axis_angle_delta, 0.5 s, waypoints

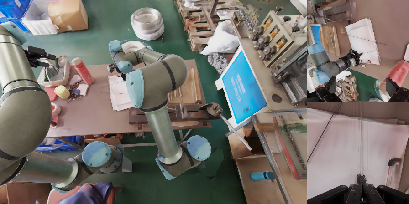R 554 162 40, -1 1 -100, 94 33 0, 1. L 427 459 381, 26 -66 -70, 11 74 -66, 88. Camera -118 -20 935, 46 -2 -89, -6 -100 0

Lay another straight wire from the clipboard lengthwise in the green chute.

right position: -0.4 -3.3 5.9; rotation: 0.34 -0.94 0.04 0.2; gripper: 0.0
left position: 0.0 0.0 0.0
